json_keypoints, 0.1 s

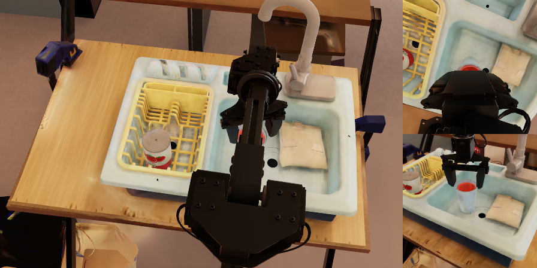R 299 -17 111, 1 0 -100, 33 -94 0, 51. Camera -160 5 744, 57 7 -82, 12 -99 0
{"arm": {"points": [298.7, -17.6, 230.7, 287.8, 16.3, 110.7, 311.1, -50.9, 110.7]}}

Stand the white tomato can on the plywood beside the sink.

{"arm": {"points": [298.6, -16.3, 233.5, 287.6, 17.9, 113.5, 311.1, -50.0, 113.5]}}
